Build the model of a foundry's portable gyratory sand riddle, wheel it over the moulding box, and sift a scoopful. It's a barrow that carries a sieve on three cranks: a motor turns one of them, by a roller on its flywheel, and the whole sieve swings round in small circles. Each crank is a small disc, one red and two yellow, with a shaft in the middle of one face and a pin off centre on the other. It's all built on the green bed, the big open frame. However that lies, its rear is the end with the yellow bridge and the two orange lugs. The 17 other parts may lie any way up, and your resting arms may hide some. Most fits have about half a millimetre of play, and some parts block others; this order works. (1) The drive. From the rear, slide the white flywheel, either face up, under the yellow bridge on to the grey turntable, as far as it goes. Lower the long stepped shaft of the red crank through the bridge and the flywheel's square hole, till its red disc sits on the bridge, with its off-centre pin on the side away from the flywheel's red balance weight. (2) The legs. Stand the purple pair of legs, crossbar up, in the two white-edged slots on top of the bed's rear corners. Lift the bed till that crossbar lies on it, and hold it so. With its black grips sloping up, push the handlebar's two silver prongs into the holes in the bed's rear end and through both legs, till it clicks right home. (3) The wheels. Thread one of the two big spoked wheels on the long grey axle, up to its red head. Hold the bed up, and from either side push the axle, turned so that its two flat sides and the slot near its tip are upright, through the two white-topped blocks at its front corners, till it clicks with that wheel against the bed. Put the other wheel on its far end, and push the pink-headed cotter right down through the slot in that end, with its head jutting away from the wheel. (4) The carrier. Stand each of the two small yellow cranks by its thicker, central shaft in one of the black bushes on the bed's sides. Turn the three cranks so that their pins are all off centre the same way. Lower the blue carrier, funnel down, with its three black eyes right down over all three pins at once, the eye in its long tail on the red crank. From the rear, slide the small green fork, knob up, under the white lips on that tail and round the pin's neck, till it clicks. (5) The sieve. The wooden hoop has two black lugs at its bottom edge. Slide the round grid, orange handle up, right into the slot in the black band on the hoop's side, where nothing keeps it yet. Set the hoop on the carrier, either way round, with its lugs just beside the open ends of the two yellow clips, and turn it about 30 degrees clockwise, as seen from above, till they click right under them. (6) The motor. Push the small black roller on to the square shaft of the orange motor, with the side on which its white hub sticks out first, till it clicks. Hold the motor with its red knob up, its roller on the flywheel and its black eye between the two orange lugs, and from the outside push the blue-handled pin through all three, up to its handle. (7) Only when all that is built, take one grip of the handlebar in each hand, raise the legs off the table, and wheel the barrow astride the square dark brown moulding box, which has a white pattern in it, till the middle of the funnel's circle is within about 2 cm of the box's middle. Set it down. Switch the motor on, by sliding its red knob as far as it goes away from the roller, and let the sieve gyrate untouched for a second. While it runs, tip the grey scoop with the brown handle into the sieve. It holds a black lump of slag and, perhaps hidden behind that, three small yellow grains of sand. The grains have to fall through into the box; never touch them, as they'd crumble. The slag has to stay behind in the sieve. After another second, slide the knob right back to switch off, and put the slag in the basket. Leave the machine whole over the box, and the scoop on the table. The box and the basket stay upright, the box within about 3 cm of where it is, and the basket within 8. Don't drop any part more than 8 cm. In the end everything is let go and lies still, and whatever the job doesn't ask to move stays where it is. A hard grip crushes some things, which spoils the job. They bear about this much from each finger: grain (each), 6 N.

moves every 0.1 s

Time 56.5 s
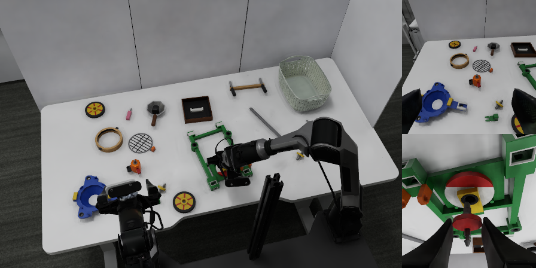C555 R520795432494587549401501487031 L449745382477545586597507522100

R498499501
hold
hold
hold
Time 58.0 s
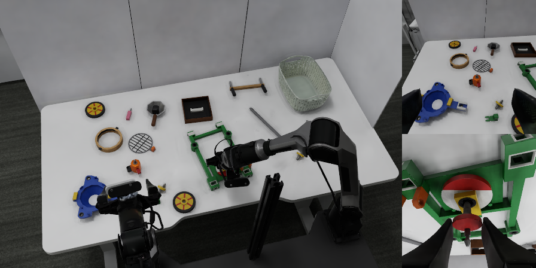C555 R519796432493587548401500485031 L449745382477545586597507522100

hold
hold
hold
R500502500
R500503500
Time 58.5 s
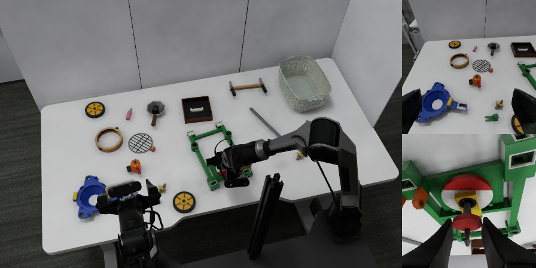C555 R519797432493587549401500486031 L449745382477545586597507522100

R500505500
R499506499
R499507500
R500507500
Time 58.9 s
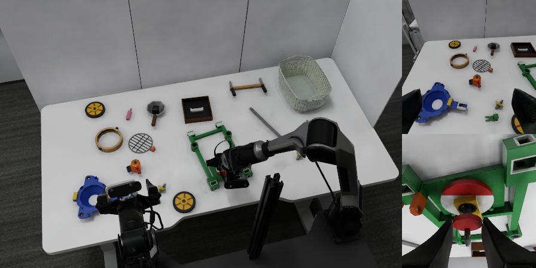C555 R519799432493587549401500486031 L449745382477545586597507522100

R500505500
R500502500
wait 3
R500503500
R500506500
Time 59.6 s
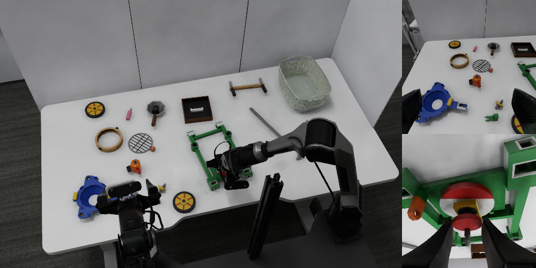C555 R519800432493587549401500486031 L449745382477545586597507522100

R500507500
R500507500
R500508500
R500506499
